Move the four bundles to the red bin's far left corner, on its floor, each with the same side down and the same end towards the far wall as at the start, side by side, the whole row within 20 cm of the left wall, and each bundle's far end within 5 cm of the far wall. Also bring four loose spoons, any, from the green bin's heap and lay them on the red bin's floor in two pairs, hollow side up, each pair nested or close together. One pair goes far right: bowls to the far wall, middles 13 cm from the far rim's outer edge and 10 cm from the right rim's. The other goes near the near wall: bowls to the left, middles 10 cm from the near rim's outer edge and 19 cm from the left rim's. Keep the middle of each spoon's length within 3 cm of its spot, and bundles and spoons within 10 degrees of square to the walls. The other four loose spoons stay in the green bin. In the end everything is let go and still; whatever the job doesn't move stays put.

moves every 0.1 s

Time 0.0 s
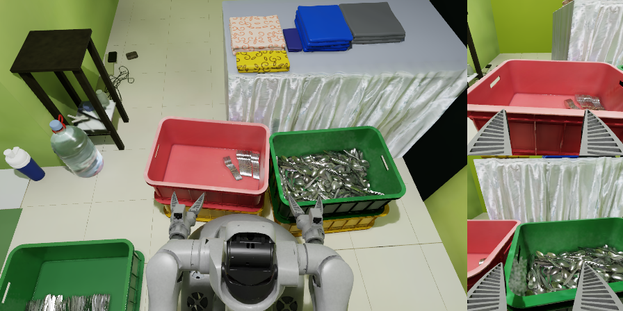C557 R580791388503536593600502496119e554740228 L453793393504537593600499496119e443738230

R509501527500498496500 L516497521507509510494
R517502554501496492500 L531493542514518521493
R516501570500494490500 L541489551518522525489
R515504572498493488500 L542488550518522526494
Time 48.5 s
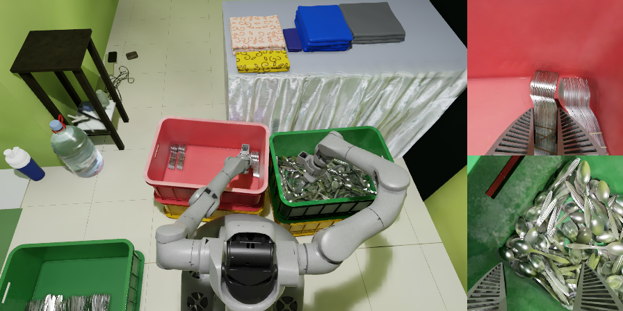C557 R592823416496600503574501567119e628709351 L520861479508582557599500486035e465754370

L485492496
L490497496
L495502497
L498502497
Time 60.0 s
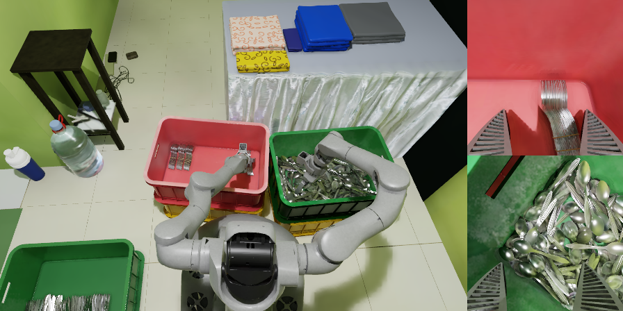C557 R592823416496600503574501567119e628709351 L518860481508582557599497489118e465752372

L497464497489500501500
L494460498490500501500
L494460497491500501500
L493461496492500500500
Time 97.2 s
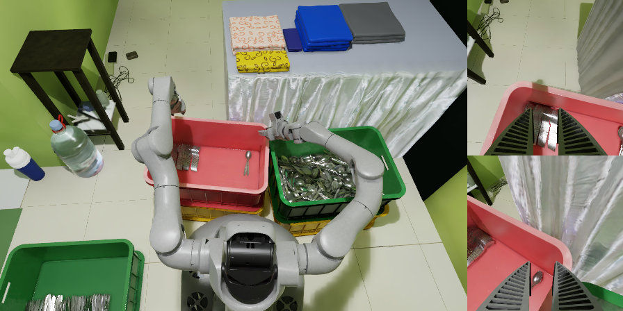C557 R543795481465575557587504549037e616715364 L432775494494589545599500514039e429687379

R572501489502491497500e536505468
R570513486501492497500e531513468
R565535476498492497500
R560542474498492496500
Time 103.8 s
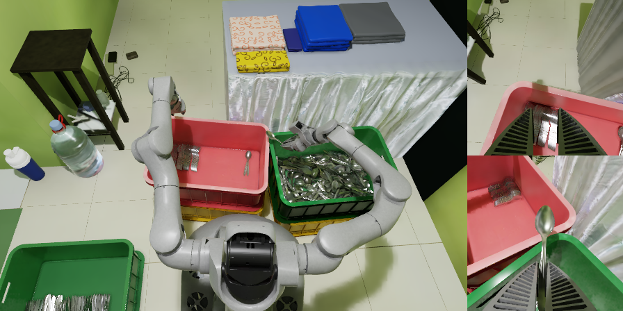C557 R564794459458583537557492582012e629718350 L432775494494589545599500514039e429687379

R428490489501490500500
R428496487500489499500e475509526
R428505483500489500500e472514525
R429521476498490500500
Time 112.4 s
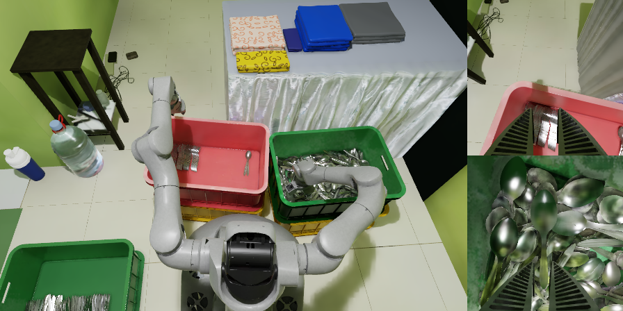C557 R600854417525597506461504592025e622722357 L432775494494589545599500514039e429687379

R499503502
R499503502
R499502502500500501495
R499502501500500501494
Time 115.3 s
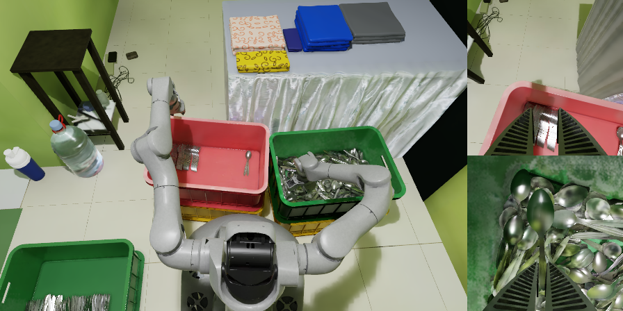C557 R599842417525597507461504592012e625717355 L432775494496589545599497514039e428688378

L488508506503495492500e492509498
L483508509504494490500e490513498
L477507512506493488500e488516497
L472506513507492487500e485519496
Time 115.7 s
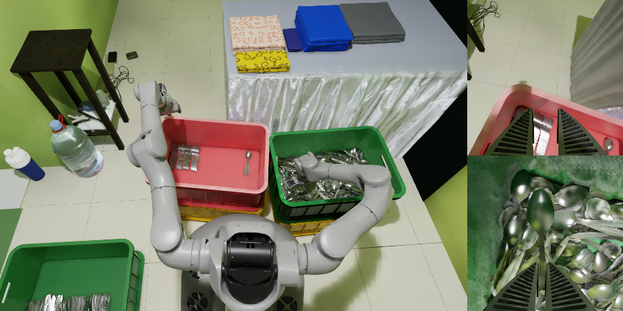C557 R599842417525597507461504592012e625717355 L427778499507586551596480521039e423693377

L467501516509492487500e485520494
L463496517511493488500e484521493
L460491517512494489500e482522491
L460484516514495490500e483521490
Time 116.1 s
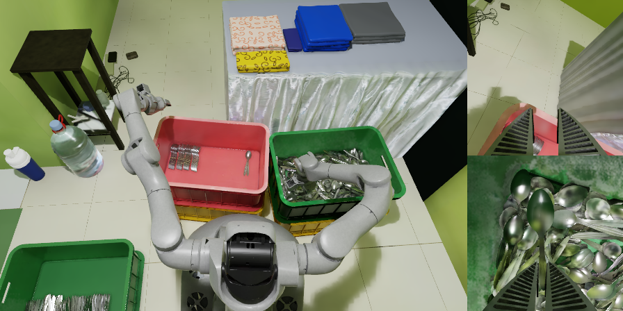C557 R599842417525597507461504592012e625717355 L416775506516576563589462525039e417700375

L464479513515498491500e482520487
L469472511516500493500e482521486
L482465509517504493500e483520485
L495458506518508494500e484518483
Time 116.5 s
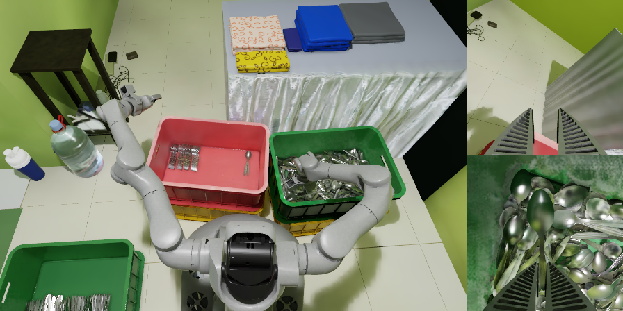C557 R599842417525597507461504592012e625717355 L406764511527557578583445511039e409710369

L507461498516510495500e483517481
L521464490514513496500e482515479
L534470482512516496500e483513478
L545480472510518495500e484512478
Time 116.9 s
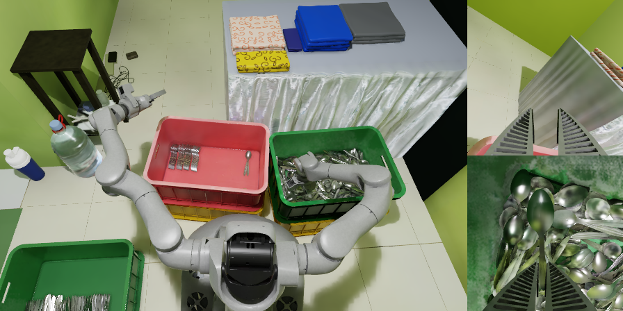C557 R599842417525597507461504592012e625717355 L418750505548539579577439483039e403716362

L554490463507520494500e485512478
L559498455504521493500e487510479
L562503449501520491500e488510479
L562507444500519491500e486511474
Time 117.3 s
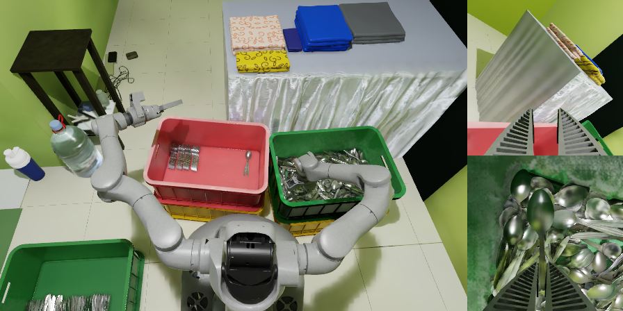C557 R599842417525597507461504592012e625717355 L442748485576528559558430458039e400718358

L561509441498516491500e483512469
L556509441497513491500e480513463
L558505430498514488500e476512455
L565504412498518484500e473512449
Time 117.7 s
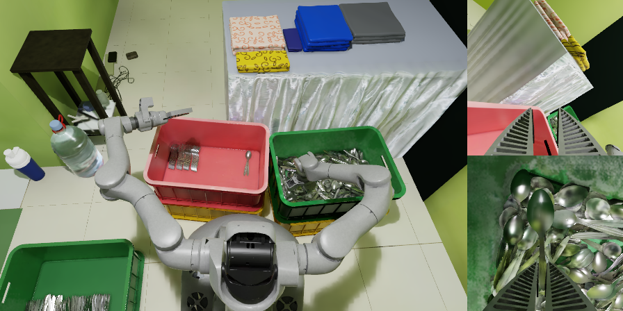C557 R599842417525597507461504592012e625717355 L453752477583527548548422461039e401719360

L558502416502517486500e471512447
L555498406506519484500e467514440
L549497409509518485500e466515438
L549497409509518485500e465515438
L548497409509518485500e465515438
L548498409509518485500e465515438
L548498409509518485500e465515438
L548498409509518485500e465515438
L547498409509518485500e465515438
L547498409509518485500e465515438
L547498409509518485500e465515438
L547498409509518485500e465515438
L547498409509518485500e465515438
L547498409509518485500e465515438
L547498409509518485500e465515438
L547498409509518485500e465515438
L547498409509518485500e465515438
L547498409509518485500e465515438
L547498409509518485500e465515438
L547498409509518485500e465515438
L547498409509518485500e465515438
L547498409509518485500e465515438
L547498409509518485500e465515438
L547498409509518485500e465515438
L547498409509518485500e465515438
L547498409509518485500e465515438
L547498409509518485500e465515438
L547498409509518485500e465515438
L547498409509518485500e465515438
L547498409509518485500e465515438
L547498409509518485500e465515438
L547498409509518485500e465515438
L547498409509518485500e465515438
L547498409509518485500e465515438
L547498409509518485500e465515438
L547498409509518485500e465515438
L547498409509518485500e465515438
L547498409509518485500e465515438
L547498409509518485500e465515438
L547498409509518485500e465515438
L554498398508520482500e464515435
L559497390507522480500e464515434
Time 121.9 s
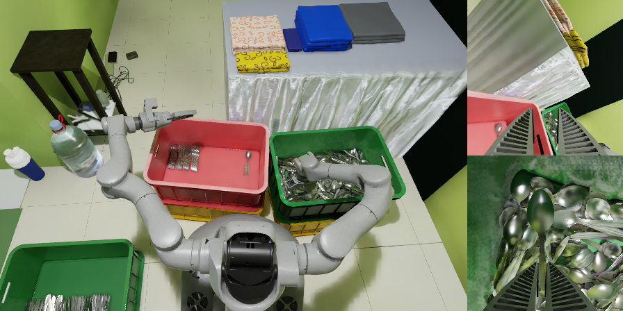C557 R599842417525597507461504592012e625717355 L458752474585528544545417466039e402718361

L560497388506522480500e464516433
L552495393512521482500e462516431
L544494397515520483500e461517429
L544494397515520483500e460517429
L544494397515520483500e460517429
L544494397515520483500e460517429
L544495397515520483500e460517429
L544495397515520483500e460517429
L544495397515520483500e460517429
L544495397515520483500e460517429
L544495397515520483500e460517429
L544495397515520483500e460517429
L544495397515520483500e460517429
L544495397515520483500e460517429
L544495397515520483500e460517429
L493501517500495501500
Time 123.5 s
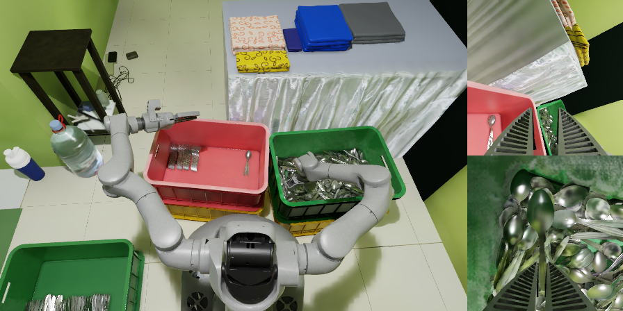C557 R599842417525597507461504592012e625717355 L460753474586529543543415471039e404718363

L485501535501491501500
L482502542501489502500
L484504543501489502500
L484504542501489502500
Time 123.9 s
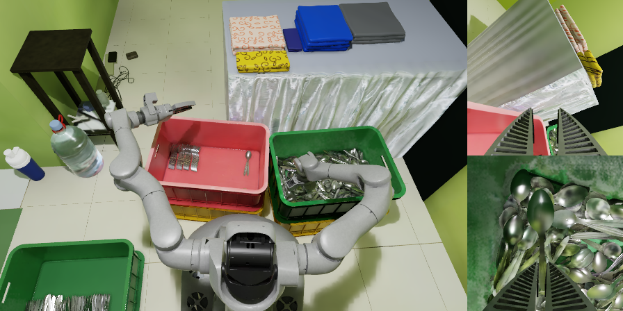C557 R599842417525597507461504592012e625717355 L453753491577529556549416476039e412719370

L485504542501489501500
L480503526501491501500
L474504511500494501500
L468502505500494501500
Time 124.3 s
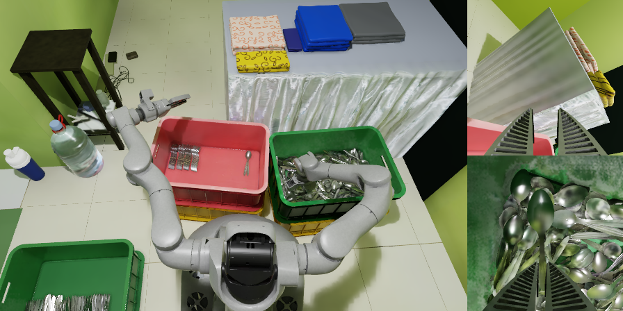C557 R599842417525597507461504592012e625717355 L445753500569529566553417482039e419721375

L466502505500494501500e485498490
L465502514501491502500e490500493
L465506522501488502500
L474504522501489502500
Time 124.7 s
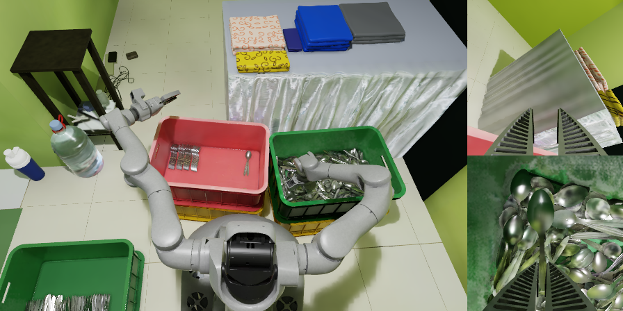C557 R599842417525597507461504592012e625717355 L432753507559529575556418488039e419722374

L483504517501491502500
L485504518501490502500
L485507521500489502500e529511513
L504506510500493501500e533514511
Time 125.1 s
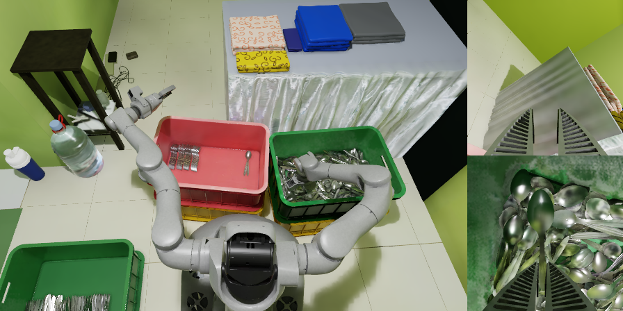C557 R599842417525597507461504592012e625717355 L426753515547529583559420494039e430724379

L519506497
L537507493
L540506492
L527505495
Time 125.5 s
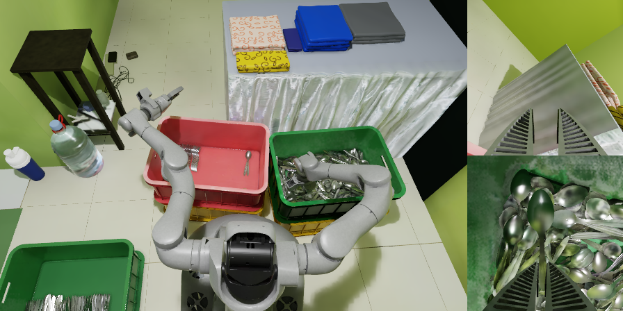C557 R599842417525597507461504592012e625717355 L438753512546528584559419494039e446730382

L511506498
L499505499
L498504499
L498504499
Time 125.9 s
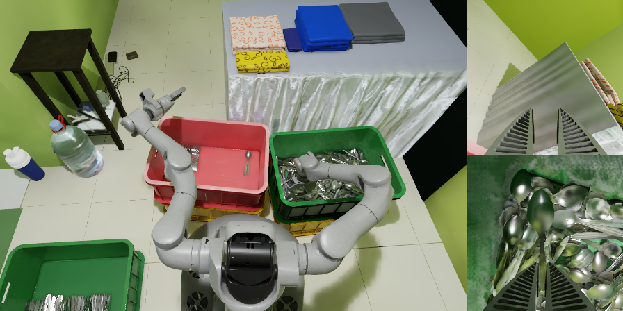C557 R599842417525597507461504592012e625717355 L439753512547528584559419495039e449731382

L498503499
L499502499
hold
hold
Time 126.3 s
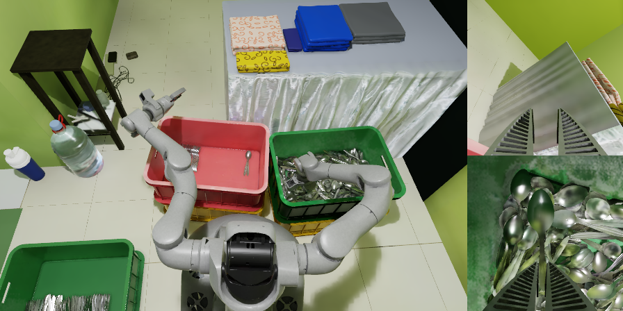C557 R599842417525597507461504592012e625717354 L439754512546529584559419495039e449731382

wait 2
R499482521506495505500 L512500503503503499500
R498463542511490509500 L524500506506505498500
R498452549514488511500 L531500504508508498500
R497450548515488512500 L533499500509509498500
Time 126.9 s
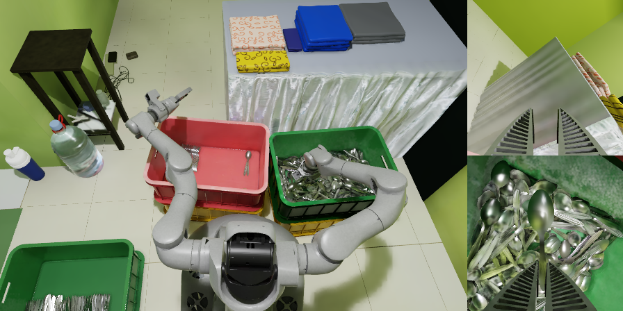C557 R597828433511596525449484585012e631713346 L448753513554521582556419484039e449735381

R493449544516488512500 L531500493509509498500
R490448543517488512500 L532501488508510497500e483535482
R482447540518487512500e513505471 L531513478505511497500
R478447538519486512500e510508475 L528518472505511497500
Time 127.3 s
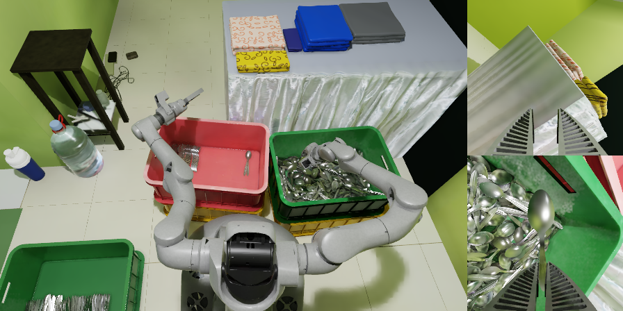C557 R593808450492588547440459569012e637711336 L462750508566509575549420466039e444744376

R470455526519485512500 L528515466505512497500
R464457521519484512500 L529513462504513497500
R455457514519483513500 L527512458503513497500
R451459509518483514500 L527510455502514497500
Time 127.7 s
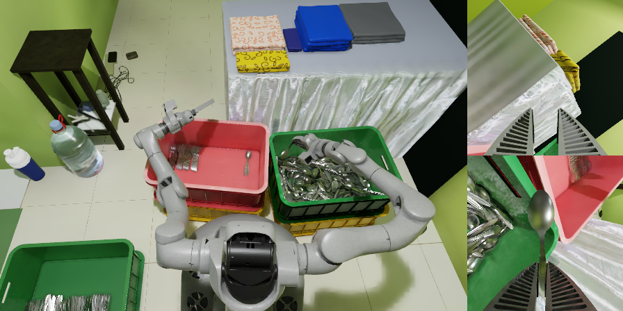C557 R575786462462564566438429533012e639714328 L478751490581498558534421449039e434755366

R448464499517483514500 L526507453501514498500
R446467493517483514500 L524506453501513498500
R446468485516484514500 L524503452501513497500
R447467481515484514500 L524503451500514498500
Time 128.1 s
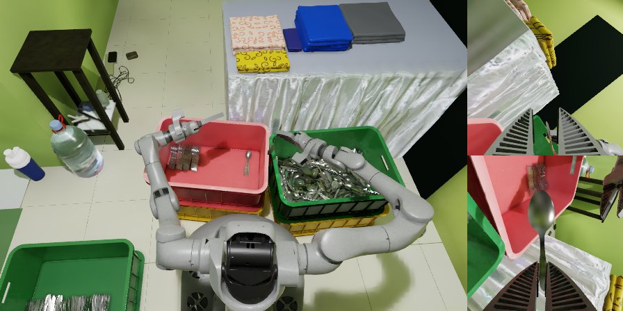C557 R552770460436536567449414498012e639717327 L491751470592493540519421442039e425759358

R449464476516483514500 L522501450499514498500
R452464475516483513500 L520499450498514498500
R456465471516483513500 L520499449498514497500
R457463469517483513500 L519498449499514497500
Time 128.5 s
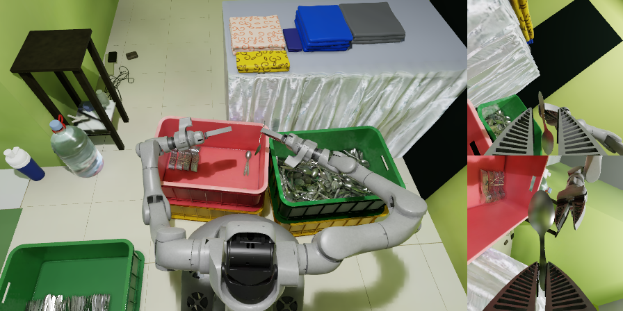C557 R532752450416506554471411464012e637719331 L501749448598489519502419441039e417758353

R460464466517483512500 L517498448498515496500
R461463464517483511500e491512519 L514496449498515495500
R477480478509490506500e494510511 L504499473500508498500
R493503492500497502500 L497500495
